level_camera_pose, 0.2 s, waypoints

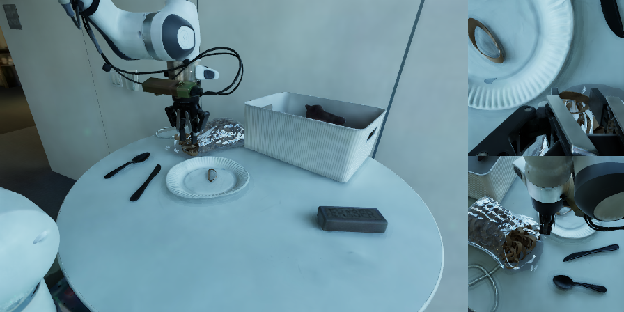R -129 273 670, 0 100 -1, -91 0 43, 37. Camera 354, 1 44 90, 100 -3 0
R468568417500600499409500543037

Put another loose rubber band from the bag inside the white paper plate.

R471569406500600500409500542000
